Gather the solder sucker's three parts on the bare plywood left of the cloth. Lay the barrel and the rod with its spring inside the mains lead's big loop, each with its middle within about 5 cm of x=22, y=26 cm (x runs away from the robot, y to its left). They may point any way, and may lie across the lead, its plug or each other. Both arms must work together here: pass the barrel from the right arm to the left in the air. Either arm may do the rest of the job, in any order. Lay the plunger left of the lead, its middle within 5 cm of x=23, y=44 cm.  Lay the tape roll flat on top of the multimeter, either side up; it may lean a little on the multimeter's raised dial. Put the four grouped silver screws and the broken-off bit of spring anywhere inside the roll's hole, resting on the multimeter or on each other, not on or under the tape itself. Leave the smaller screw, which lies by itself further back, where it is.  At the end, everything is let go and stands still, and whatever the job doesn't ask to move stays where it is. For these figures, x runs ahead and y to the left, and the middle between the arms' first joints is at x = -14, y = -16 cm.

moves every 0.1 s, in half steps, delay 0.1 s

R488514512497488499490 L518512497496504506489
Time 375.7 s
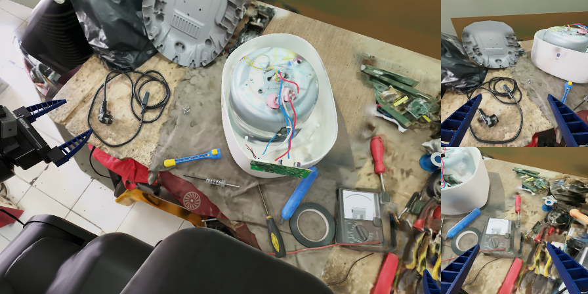C571 R613635233504558581600498497102e565599130 L425639319570527566569498427102e401648220

R475526524494478496490 L536522493494510511489
R458544540491464495476 L563538486492518521474e471468484
R446554547489452494481 L580550483488522527480e459456485
R442560553489448494474 L596564476482526534469
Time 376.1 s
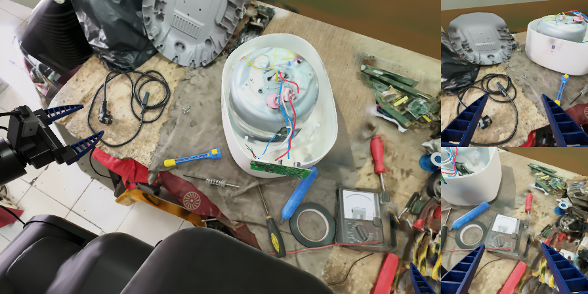C571 R605643239487563577598495521077e574599135 L436646317572539557561502421074e397644220

R444560553488448492483 L605566476483528536479
R442560553486448493479 L613566473483532536475e443456560
R442560553486446493487 L617566473483534536485e438450592
R444560553488446492480 L615572470484534538483
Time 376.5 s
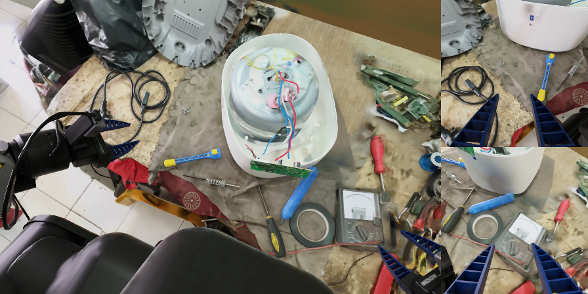C571 R594655250465571561583493556050e592595149 L457660312568564536544503410041e388637233

R444560553489448494486 L617566473485534537490
R445556550489452494491 L609560475486532534494e500458685
R472536530491470493500 L563530486494520520500e500456616
R482526519493478494500 L555532487493520518500
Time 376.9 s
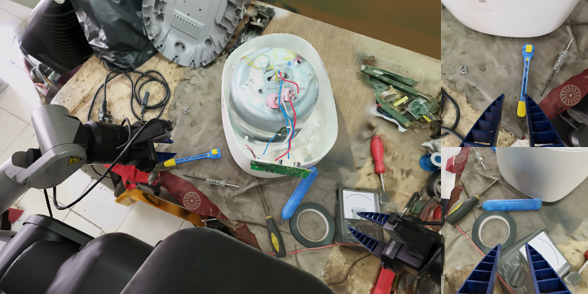C571 R584666259451576541560495580036e606590169 L477672307556582515525501403031e385629262

R479526522494478496500 L539524494495512513500
R467540538492464492500e523592568 L537514495498512510500e522476571
R451548554491452493500e520636600 L533520495495508513500e527476567
R445538559494456496500 L523514499498508510500
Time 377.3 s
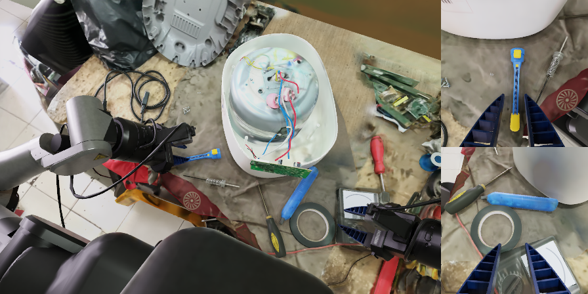C571 R579674262447581525542499591036e609596181 L484676306550586509519499402031e388626273

R457524551497468497500 L509502500
R481510526499484498500 Le493482505
R491502510 Le493482505
hold
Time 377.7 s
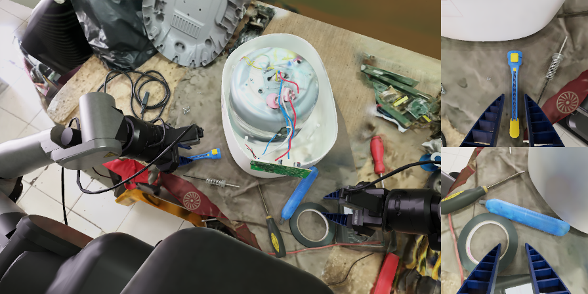C571 R574677269445582517528500596036e610608193 L485677306549587508517500401031e390624278

hold
hold
hold
hold
hold
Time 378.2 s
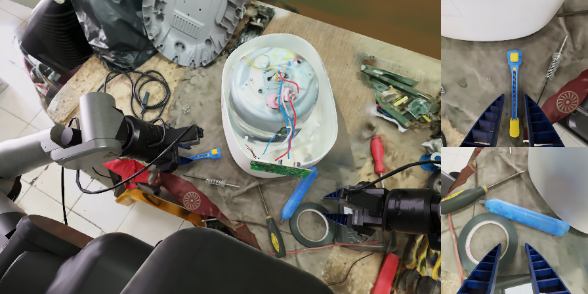C571 R574677269445582516528500596036e610608193 L485677306549587508517500401031e390624278

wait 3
R496516500 L504516500
R492532501 L508532503
R486546502 L512546502
R486552502 L513552501
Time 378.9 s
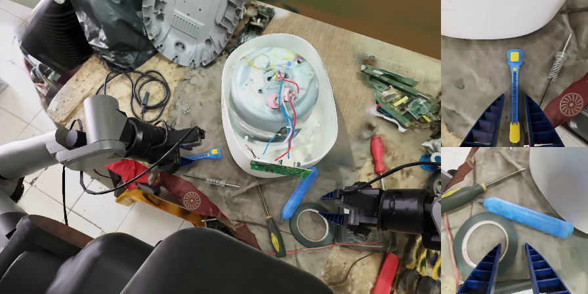C571 R572683269446582516528499596036e609611194 L486682307549587509517500401031e391626278

R487544501 L511544500e509518496
R490532502 L509532500e506510499
R494516501499502503464 L503516503500502500470
R497506499499502503464e503494501 L503504501500502500470
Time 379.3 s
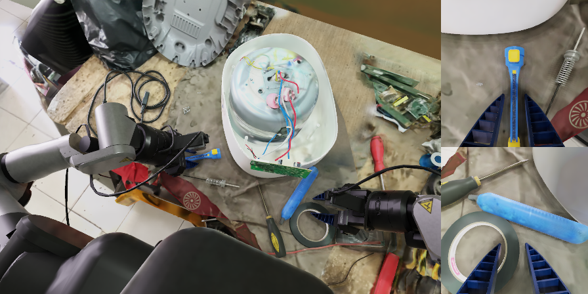C571 R570689270445582516528500596023e608614195 L487689307549587508516500401018e393629277

R502502499500502500477e503490501 L502500499500500500483
R504502500499500498485 L502500499500500500491
R504502498499500498485 L502500499500500500491
R504502498500502500485 L500500500500500500491
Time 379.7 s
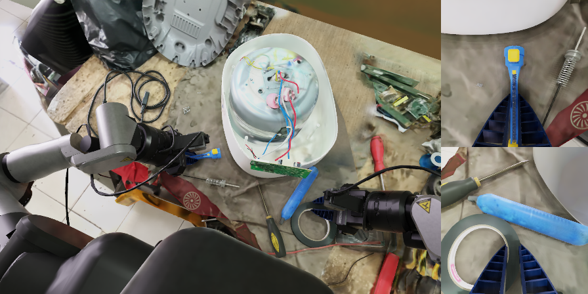C571 R570689270445582516528500596015e609613195 L488689307549587508516500401010e393629278

R501488493 L497484499
R498476486 L495466498
R496462491 L489458500
R499458498 L486458502
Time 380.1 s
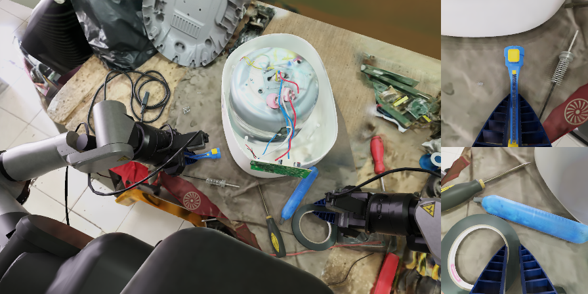C571 R570685268445582516529500596015e609611194 L487683306549587507516499401010e392627278

R501472502 L490476502
R501488502 L494494502
R498496501
hold
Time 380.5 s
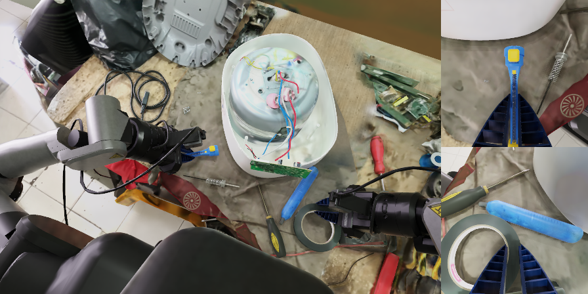C571 R570682268445582517529500596015e610608193 L486680306549587508516500401010e389622278

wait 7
R500478500 L482486503
R500456500 L465470509
R543456503 L435468530502490499491
R581470502 L412474549502482499491
R615486503 L392490567501474502491
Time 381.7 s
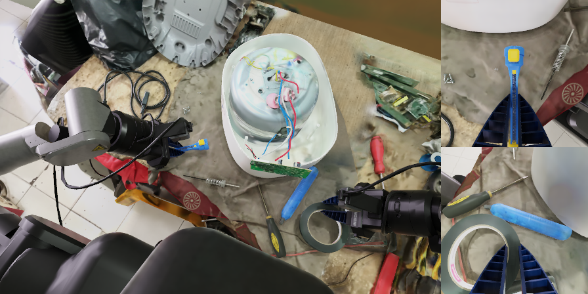C571 R577674268444582516528500596015e610605193 L474675312549586511522499402010e384615273

R622496504 L387498575501470502491
R596512504 L384502579500466500491
R565524504e499496529 L386502578499466498491
R530530500e500492520 L387502577500468500491
